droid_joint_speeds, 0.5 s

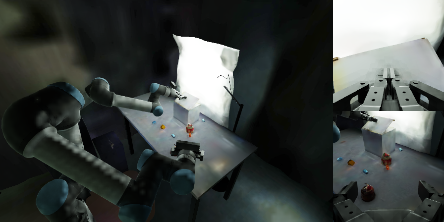R joints -234 -81 109 -105 -25 -104, 576 -433 292, 68 61 -41, 67 -75 0, 85. L joints -200 -30 54 -178 -90 0, 979 40 220, 85 -31 -43, -34 -94 0, 1. Camera 176 -805 873, 49 67 -57, 81 -59 0

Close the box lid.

[0.00, 0.00, 0.00, 0.00, 0.00, 0.00, 0.00, 0.00, 0.02, -0.01, -0.01, 0.00, 0.00, 1.00]
